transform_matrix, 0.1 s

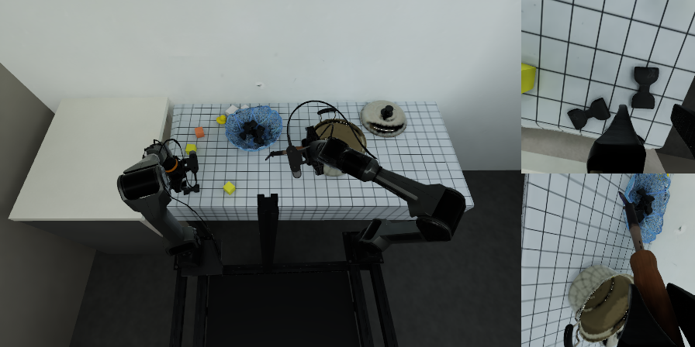R 257 -98 275, 56 16 -81, 78 22 59, 30. L 261 348 66, 1 -10 -99, -98 -19 1, 50. Camera -197 43 1008, 46 1 -89, -3 -100 -2
right matrix: -0.270 0.780 0.565 0.257 0.963 0.215 0.164 -0.098 0.006 0.588 -0.809 0.275; gripper: 0.030
left matrix: 0.192 -0.981 0.012 0.261 -0.976 -0.192 -0.103 0.348 0.103 0.008 -0.995 0.066; gripper: 0.050

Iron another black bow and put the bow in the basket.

right matrix: -0.270 0.780 0.564 0.257 0.963 0.214 0.165 -0.098 0.008 0.587 -0.809 0.275; gripper: 0.000
left matrix: 0.179 -0.984 -0.005 0.249 -0.979 -0.178 -0.094 0.355 0.092 0.022 -0.996 0.063; gripper: 0.051
